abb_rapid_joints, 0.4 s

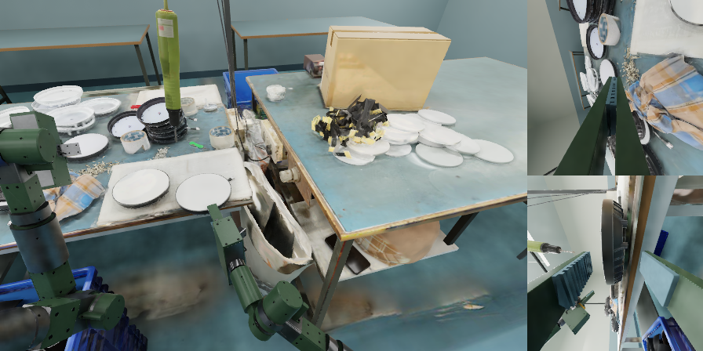R joints 120 -99 -146 -92 -39 43 142, 566 129 24, 89 45 0, 0 0 -100, 55. L joints -124 -93 95 -128 22 109 82, 657 496 156, 77 27 -57, -54 -19 -82, 0. Torso joints 569. Base. Head 0 40. Camera 135 1 522, 77 0 -64, 1 -100 0
T_ROB_R: MoveAbsJ [119.7,-99.4,-145.7,-91.7,-39.0,43.3,141.9], vmax, fine, tool0;
T_ROB_R: g_MoveTo 55.2;
T_ROB_L: MoveAbsJ [-124.4,-93.0,94.6,-128.4,21.5,109.1,82.4], vmax, fine, tool0;
T_ROB_L: g_MoveTo 0.0;
Set_torso [568.7];
Set_base [0.0,0.0,0.0];
Set_head [0.0,40.1];

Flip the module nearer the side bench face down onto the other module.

T_ROB_R: MoveAbsJ [120.7,-100.9,-143.9,-88.3,-39.1,41.0,141.9], vmax, fine, tool0;
T_ROB_R: g_MoveTo 55.8;
